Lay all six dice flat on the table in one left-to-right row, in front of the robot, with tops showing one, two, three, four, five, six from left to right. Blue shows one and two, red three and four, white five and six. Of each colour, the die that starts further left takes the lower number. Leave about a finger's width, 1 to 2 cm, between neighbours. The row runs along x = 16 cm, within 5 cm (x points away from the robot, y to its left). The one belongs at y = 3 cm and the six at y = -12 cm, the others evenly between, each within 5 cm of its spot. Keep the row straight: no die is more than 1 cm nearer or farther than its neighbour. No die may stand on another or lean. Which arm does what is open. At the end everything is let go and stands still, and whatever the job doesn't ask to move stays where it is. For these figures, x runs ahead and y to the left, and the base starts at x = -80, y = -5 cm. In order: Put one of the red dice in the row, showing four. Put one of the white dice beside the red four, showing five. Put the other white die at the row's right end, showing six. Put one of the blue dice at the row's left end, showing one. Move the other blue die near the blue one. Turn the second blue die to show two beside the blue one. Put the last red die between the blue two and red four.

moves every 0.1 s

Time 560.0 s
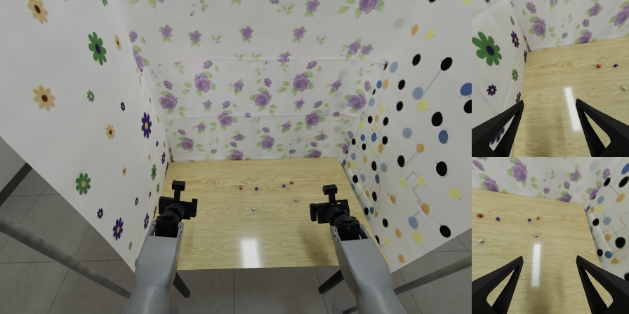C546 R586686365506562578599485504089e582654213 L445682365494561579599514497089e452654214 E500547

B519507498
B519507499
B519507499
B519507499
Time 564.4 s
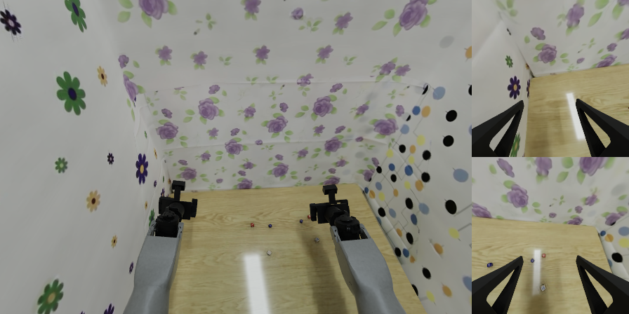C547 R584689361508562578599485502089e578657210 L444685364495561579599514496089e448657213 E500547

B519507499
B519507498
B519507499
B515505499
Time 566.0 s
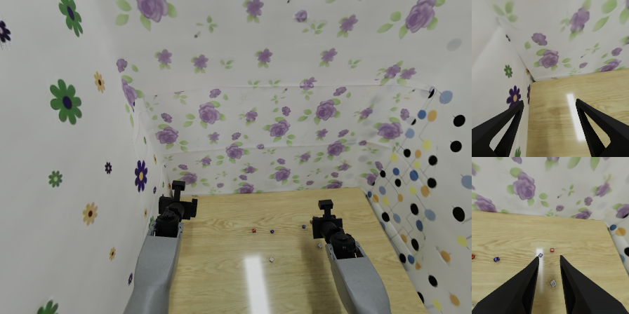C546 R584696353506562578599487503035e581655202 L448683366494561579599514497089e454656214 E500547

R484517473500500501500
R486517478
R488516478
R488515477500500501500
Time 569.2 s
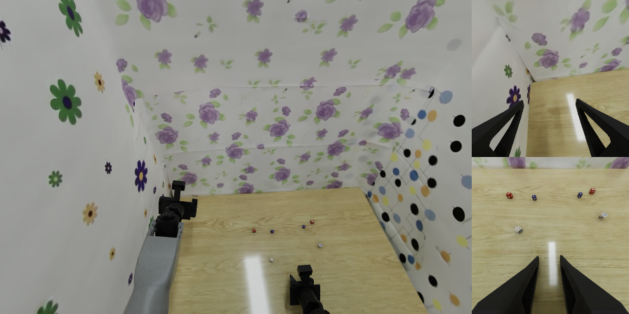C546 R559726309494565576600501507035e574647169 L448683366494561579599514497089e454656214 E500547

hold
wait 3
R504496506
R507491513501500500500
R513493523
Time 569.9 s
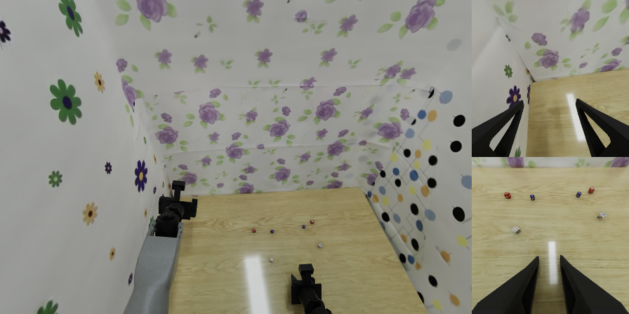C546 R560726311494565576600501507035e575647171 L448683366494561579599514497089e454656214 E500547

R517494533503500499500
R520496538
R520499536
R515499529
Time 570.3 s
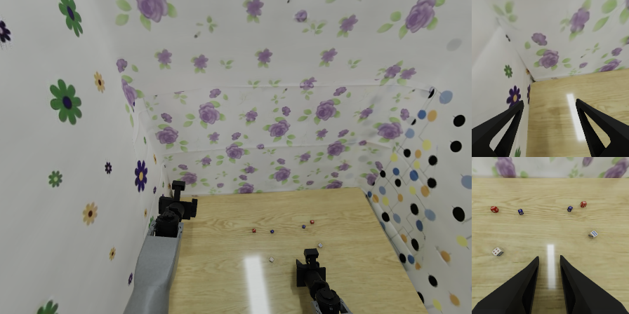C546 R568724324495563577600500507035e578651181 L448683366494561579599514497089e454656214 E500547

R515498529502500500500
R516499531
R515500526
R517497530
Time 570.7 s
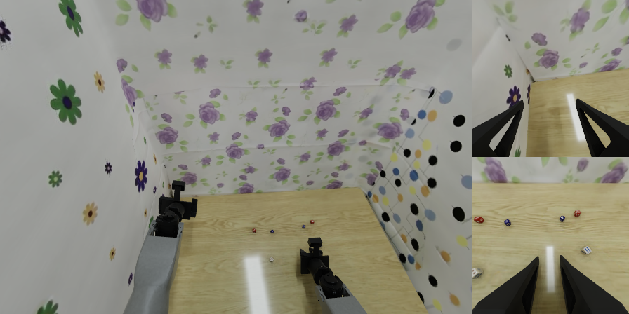C546 R573725333495562578600500506035e580653189 L448683366494561579599514497089e454656214 E500547

R516497533502500500500
R512499524
R513498523
R513499524501500500500
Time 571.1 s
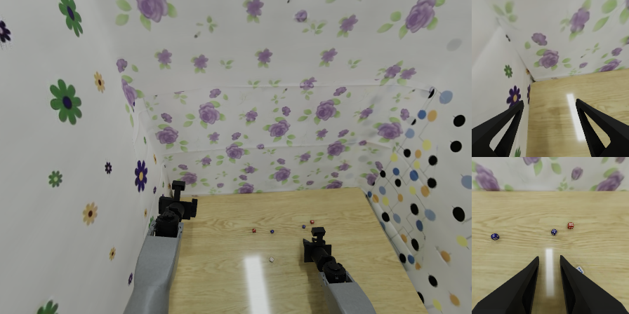C546 R578725344495561579600501506035e582655199 L448683366494561579599514497089e454656214 E500547

R515501526501501500500
R515496529
R513496526503500500500
R512498523
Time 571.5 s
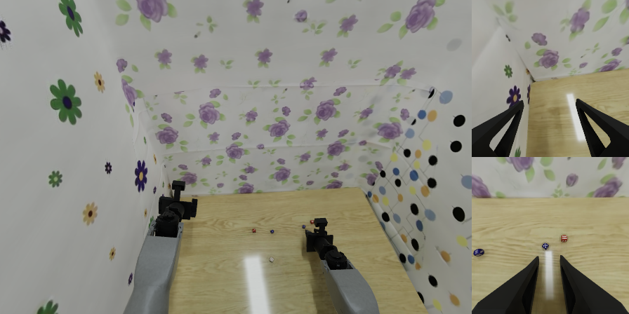C546 R583724354495559581600501506035e583655207 L448683366494561579599514497089e454656214 E500547

R512499520502501500500
R511499518
R508499516
R507498516502500500500
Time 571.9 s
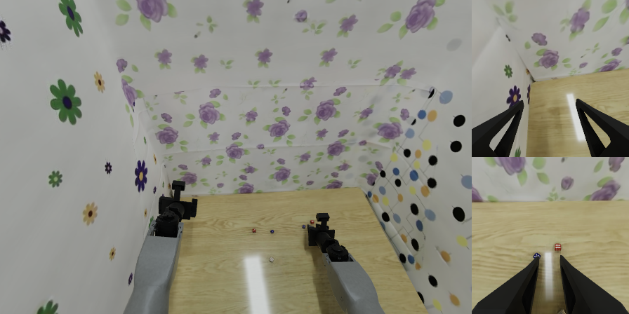C546 R587725360495558581600501505035e584655213 L448683366494561579599514497089e454656214 E500547

R508499515
R508501513502500500500
R507501511
R506502510502501499500
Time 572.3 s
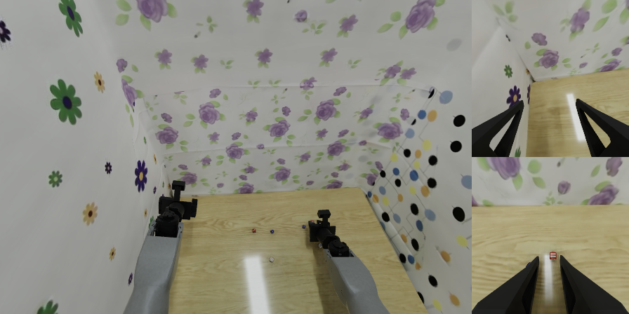C546 R589725364496556583600501505035e585655218 L448683366494561579599514497089e454656214 E500547

R504501506
R502501506
R503502506501500500500
R502502505
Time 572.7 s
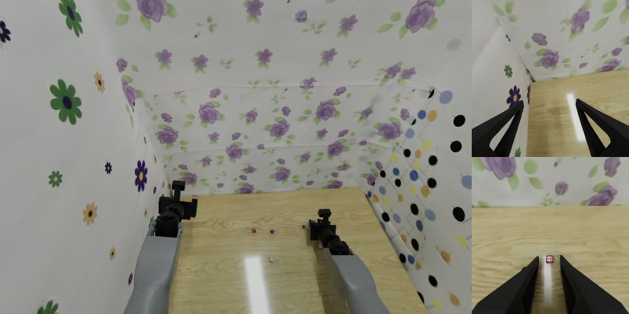C546 R590726366496555583600500504035e585655220 L448683366494561579599514497089e454656214 E500547

R502501505
R502502505501500500500
R502503506
R502503505502500500500
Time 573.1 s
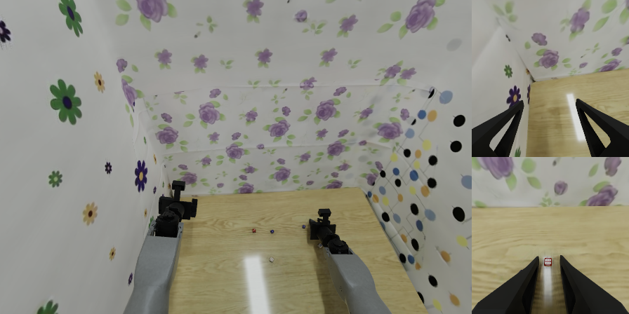C546 R591728368496554584600500504035e585655222 L448683366494561579599514497089e454656214 E500547

R502501503
hold
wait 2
R497501501
R494502500
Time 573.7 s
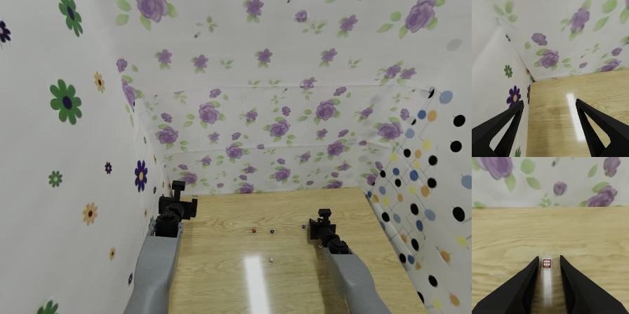C546 R592728368496553585600500504035e585655223 L448683366494561579599514497089e454656214 E500547

R494502500500501500500
R495504500
R496506500
R498507500
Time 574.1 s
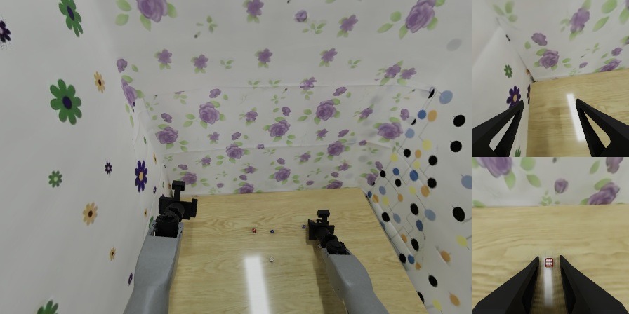C546 R591730368497553585600501503035e584655223 L448683366494561579599514497089e454656214 E500547

R499507501
R498505501
R498503501
R498503501
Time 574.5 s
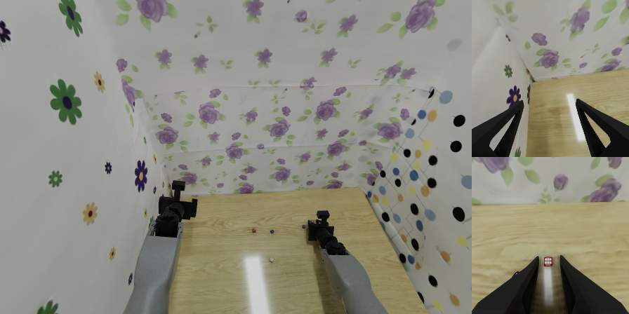C546 R591732368497553585600501503035e584655224 L448683366494561579599514497089e454656214 E500547

R498502501
R498500501
R497500500
R497500500
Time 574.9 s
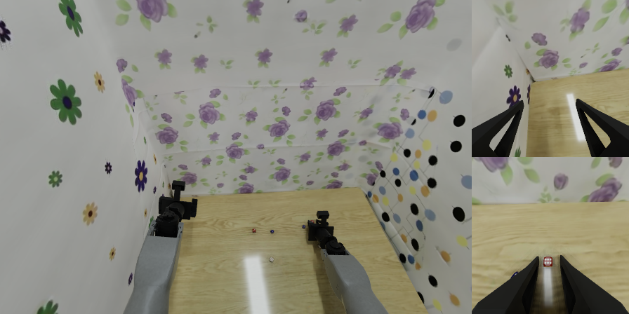C546 R591732368497553585600501503035e583655225 L448683366494561579599514497089e454656214 E500547

R498500500
hold
hold
hold
R500500500500500500474
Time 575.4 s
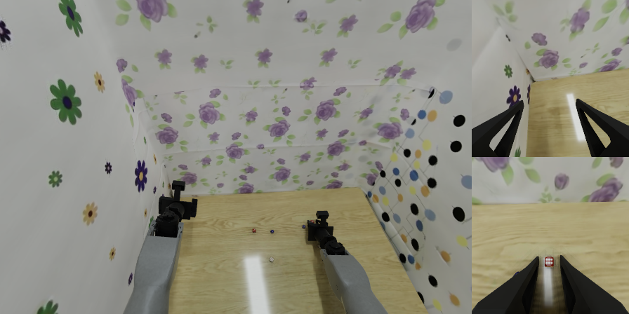C546 R590732368497553585600501503029e583655225 L448683366494561579599514497089e454656214 E500547

R500500500500500500474
R501500500500500500487
hold
hold
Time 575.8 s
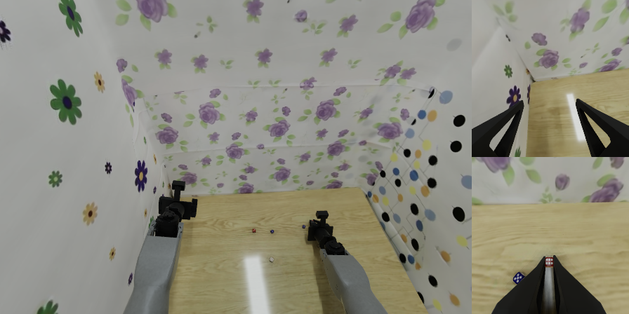C546 R590732368497553585600501503013e583655225 L448683366494561579599514497089e454656214 E500547

hold
R500497500
R500493500
R500488500
R500485499
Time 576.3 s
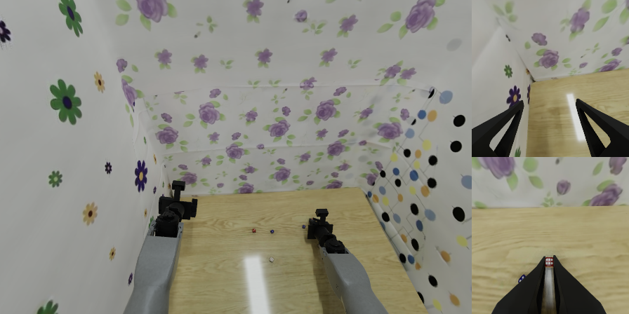C546 R589728369496553585600501504013e584655224 L448683366494561579599514497089e454656214 E500547

R497486495498496500506
R496486492497491499500
R493491488495485498500
R492497485494482498500
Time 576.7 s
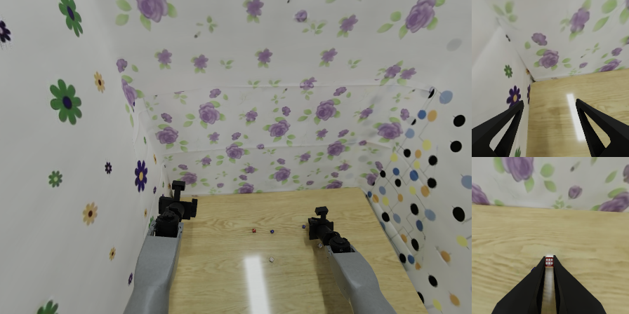C546 R585724366484557580598501519013e590654220 L448683366494561579599514497089e454656214 E500547

R489500481492482497500
R489500480492482497500
R486499480492482496500
R486500481492482495500
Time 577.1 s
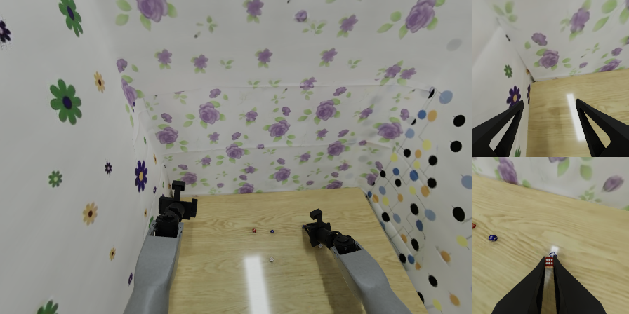C546 R578725357467567566590501544013e601652219 L448683366494561579599514497089e454656214 E500547

R487499481492483495500
R487499482491483494500
R487497484492483493500
R487495486492483492500
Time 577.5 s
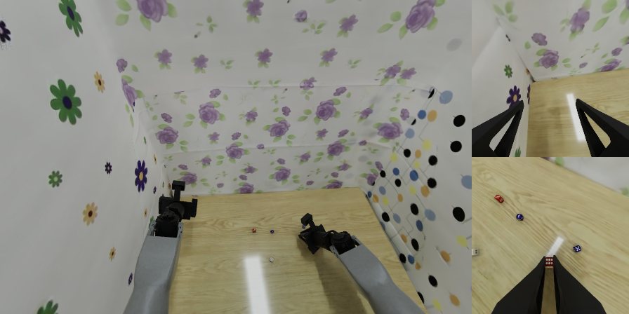C546 R570726348458578546576502565013e610649221 L448683366494561579599514497089e454656214 E500547

R487496485492484491500
R487497485493485491500
R487496485493485490500
R486497484493485489500
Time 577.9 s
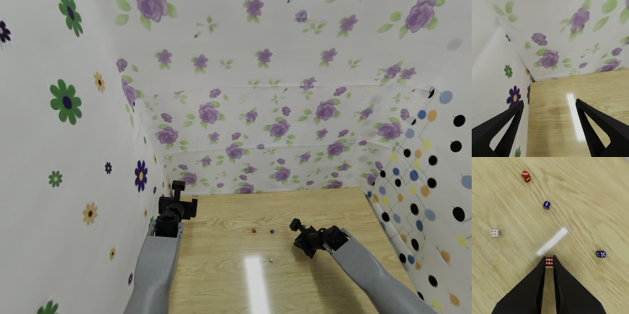C546 R563726339462588527559502580013e617645226 L448683366494561579599514497089e454656214 E500547

R486495486494485489500
R487495488494485489500
R486496487494485488500
R487495488495486487500
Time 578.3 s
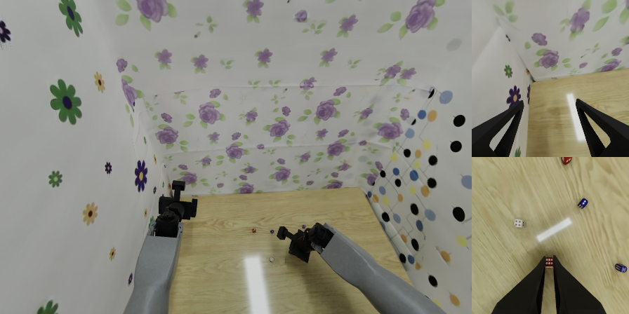C546 R557727331474596510540502591013e621642234 L448683366494561579599514497089e454656214 E500547

R487494490496487487500
R487495491496487486500
R489496493497487486500
R490496495498486486500e493496524
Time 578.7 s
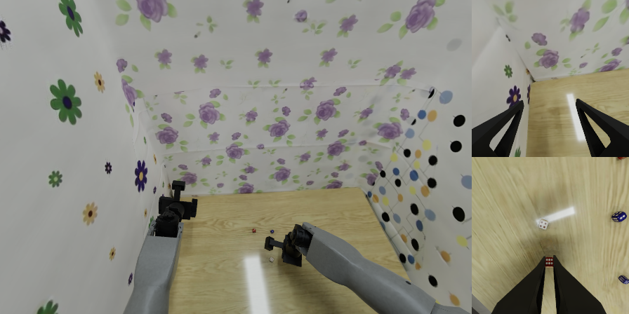C546 R552727324493600500521502598013e621639244 L448683366494561579599514497089e454656214 E500547

R492497497499487486500e490497522
R489500497499488486500
R488503494498487485500
R491503500500487485500
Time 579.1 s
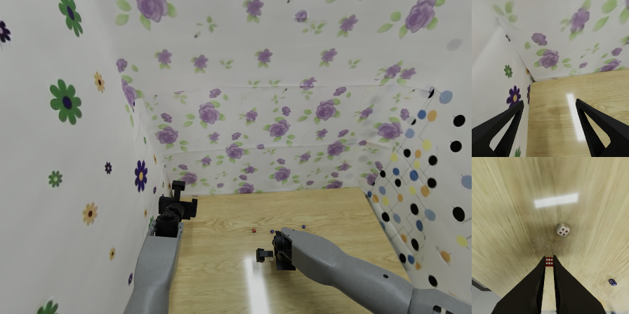C546 R549729319516599498502502600013e617638253 L448683366494561579599514497089e454656214 E500547

R495502505501491488500e483503513
R496503505501494492500e483507503
R495504500500497496500
R496508492
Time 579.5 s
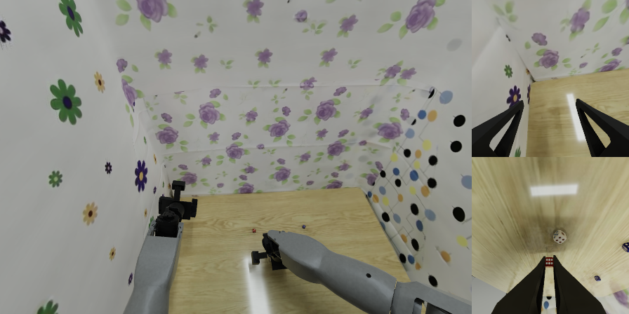C546 R548730321526597501494501600013e612639256 L448683366494561579599514497089e454656214 E500547

R499508498e491509488
R501507501e490511484
R500509496
R496510489
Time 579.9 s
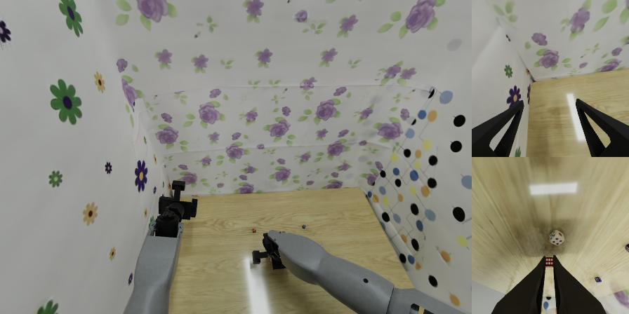C546 R549732322527596502495500600013e609641253 L448683366494561579599514497089e454656214 E500547

R497508493
R499503498e494507489
Re495506490
R498503496
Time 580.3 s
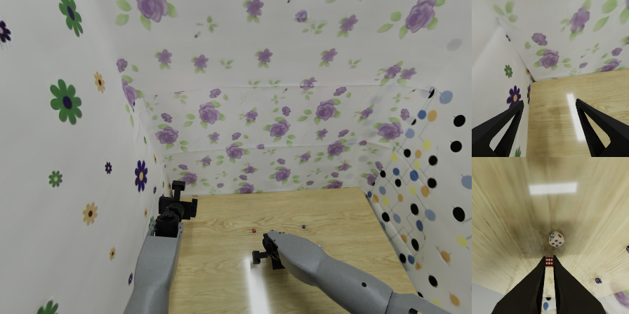C546 R549732323527596502495499600013e607643250 L448683366494561579599514497089e454656214 E500547

R497504493
R498502496
hold
hold
hold
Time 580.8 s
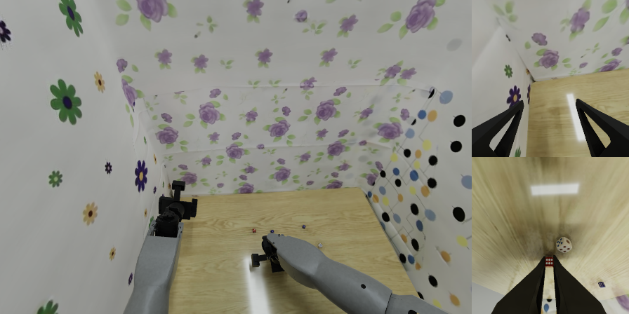C546 R548733321527596501494501600013e607643250 L448683366494561579599514497089e454656214 E500547

R500500500500500501523
R500500500500500501523
R500500500500500500514
hold
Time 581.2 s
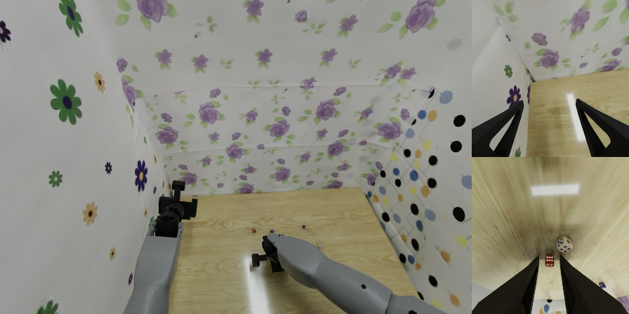C546 R548733321526596500495501600035e607643250 L448683366494561579599514497089e454656214 E500547

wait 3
R502496500
R504492500
R503487500
R504485501e502503491
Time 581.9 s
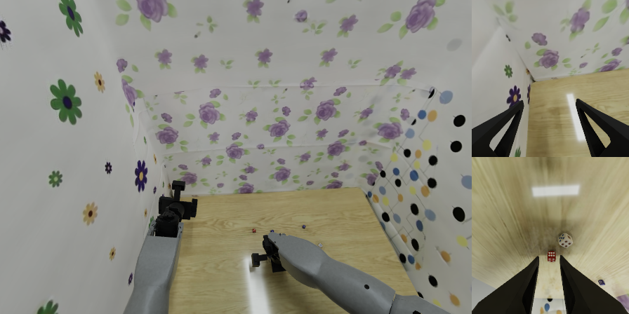C546 R549730321526597500494501600035e609643250 L448683366494561579599514497089e454656214 E500547

R502485503501496499500e500504491
R496488500500491499500
R491495495499485498500
R494498501501483497500
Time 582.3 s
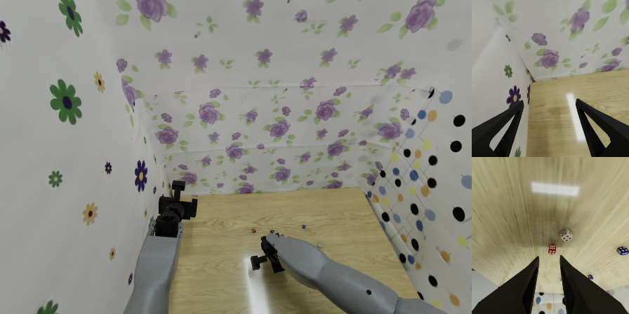C546 R547727320528596504479502598035e609643249 L448683366494561579599514497089e454656214 E500547

R495497507502482496500e499499502
R496497509502482496500e500499503
R492499505501482497500
R491501503501482498500
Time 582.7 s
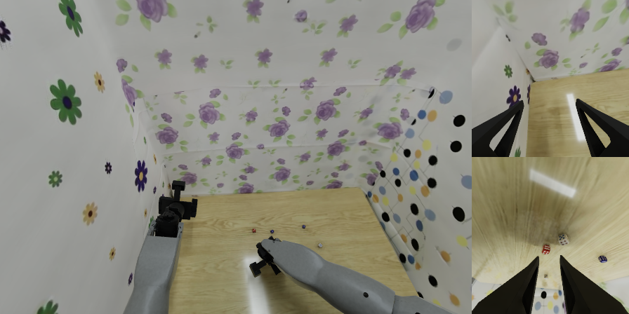C546 R545727322530594513455502589035e610642250 L448683366494561579599514497089e454656214 E500547

R493501505502482497500
R494500507503482497500
R495501507503483497500
R496501506503484498500
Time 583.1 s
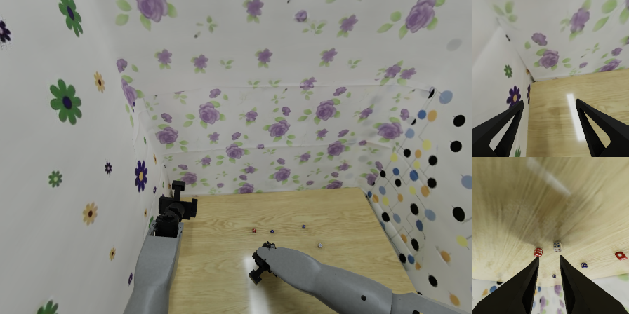C546 R541728323528593524434501575035e610641252 L448683366494561579599514497089e454656214 E500547

R498501504502490498500
R499501504502489498500
R497501505502484498500
R498502504502485498500
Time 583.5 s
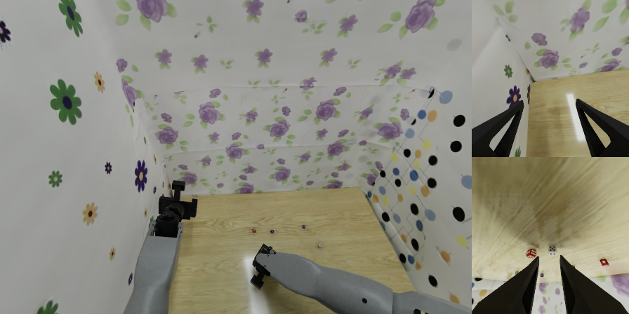C546 R540729324525592532421501561035e612640254 L448683366494561579599514497089e454656214 E500547

R500502504502490498500
R500500504502495499500
R500499502
hold
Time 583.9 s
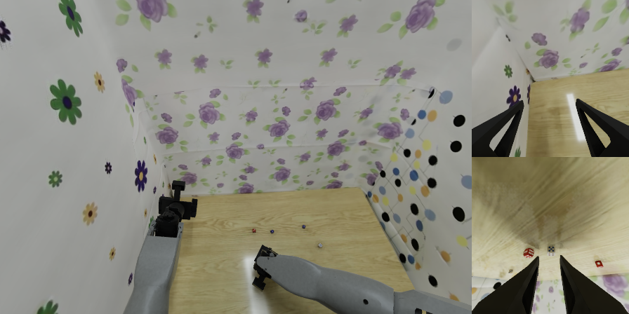C546 R539729325524591535417501555035e613639254 L448683366494561579599514497089e454656214 E500547

hold
R500502501
R498505500
R497506500
R498507500
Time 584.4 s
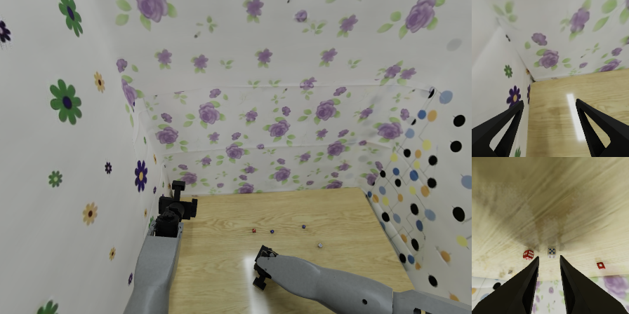C546 R540730325524591535417501555035e612639254 L448683366494561579599514497089e454656214 E500547

R497507499
R498508499
R499507499
R499505499
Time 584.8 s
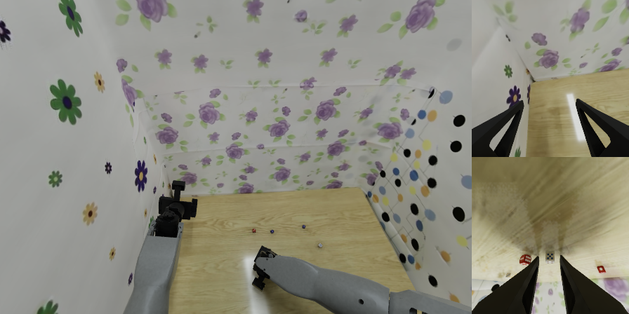C546 R539733326524590535417501555035e611640254 L448683366494561579599514497089e454656214 E500547

R499503499
R499501499
hold
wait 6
R500500500500500500475
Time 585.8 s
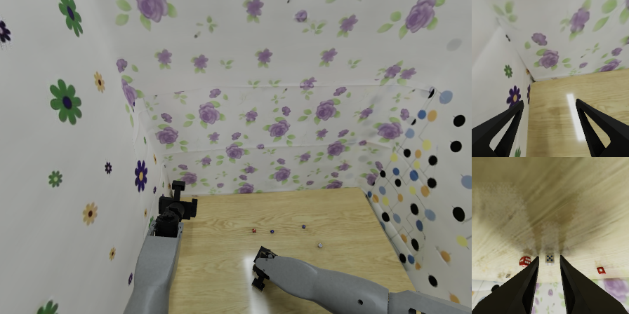C546 R539733325524590535417500555029e611640254 L448683366494561579599514497089e454656214 E500547

R500500500500500500475
R500500500499500500487
R500501500499500500495
R500501500500500500495
